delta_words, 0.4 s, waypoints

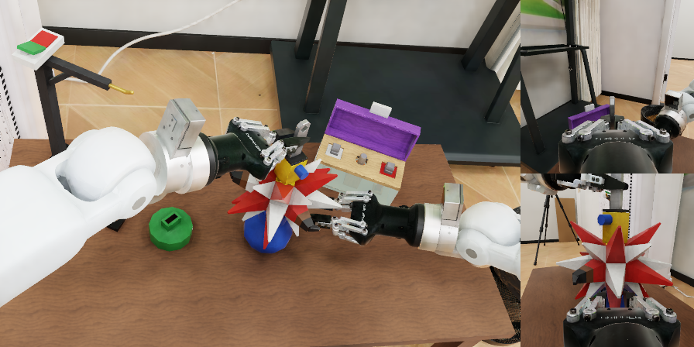R 193 744 508, -95 22 22, 22 0 97, 25. L 159 588 525, 82 25 52, 54 -2 -84, 7. Camera 1130, 13 79 60, 99 -16 0

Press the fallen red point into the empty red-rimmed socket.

R left 2 up 2 away 2 tipaway 0 close 3 L tipaway 1 close 7
